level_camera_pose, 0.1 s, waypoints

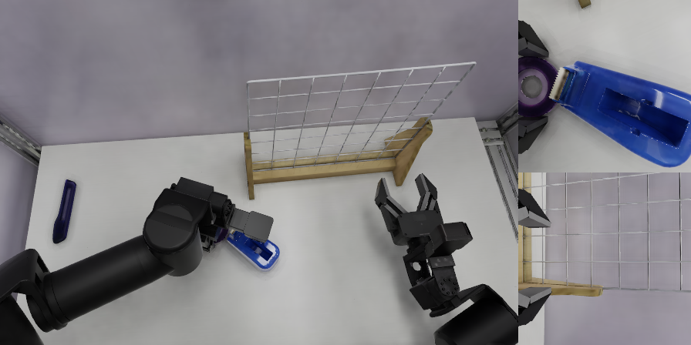R 280 677 253, -12 9 99, 99 0 12, 70. L -99 812 189, 0 100 0, -30 0 -95, 69. Camera 816, 0 93 37, 100 0 0
R570669313488509599599500512070 L475703297500600500470500405069

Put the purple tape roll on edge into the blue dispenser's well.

R570669313489509599599500511070 L474689297500600500470500405028
